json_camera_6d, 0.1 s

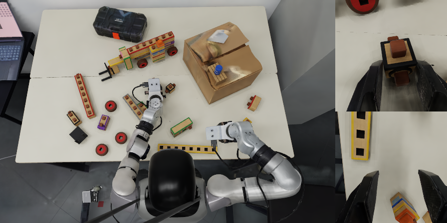R 205 85 939, -21 15 97, -10 -99 13, 45. L -59 -121 1112, -4 -65 76, 100 -6 1, 33. Camera 1034, -1 -32 -95
{"right": {"position": [0.205, 0.085, 0.939], "rotation": [-0.972, 0.068, -0.226, -0.099, -0.987, 0.129], "gripper": 0.045}, "left": {"position": [-0.059, -0.121, 1.112], "rotation": [-0.040, -0.757, -0.652, 0.998, -0.059, 0.008], "gripper": 0.033}}

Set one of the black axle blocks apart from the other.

{"right": {"position": [0.205, 0.085, 0.939], "rotation": [-0.972, 0.069, -0.225, -0.099, -0.987, 0.128], "gripper": 0.047}, "left": {"position": [-0.058, -0.125, 1.108], "rotation": [-0.039, -0.750, -0.660, 0.998, -0.059, 0.008], "gripper": 0.000}}
